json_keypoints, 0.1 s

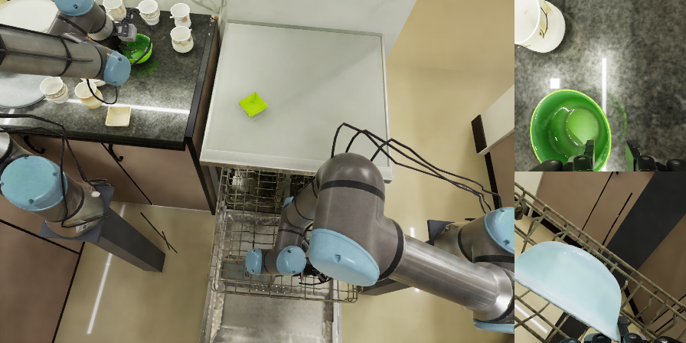R -31 -242 -240, 11 -87 -48, -79 -37 49, 9. L 511 504 83, 34 -1 -94, -94 0 -34, 32. Camera -240 19 940, 41 2 -91, 10 -99 2
{"right": {"points": [-44.5, -137.3, -182.4, -19.8, -236.2, -247.4, -42.5, -247.0, -233.3]}, "left": {"points": [469.9, 504.3, 196.1, 486.4, 503.6, 74.4, 535.6, 503.7, 92.4]}}

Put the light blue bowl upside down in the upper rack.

{"right": {"points": [-44.7, -137.4, -182.5, -23.2, -237.8, -245.3, -39.1, -245.4, -235.5]}, "left": {"points": [469.6, 506.1, 196.2, 486.5, 505.9, 74.6, 535.2, 506.0, 92.4]}}
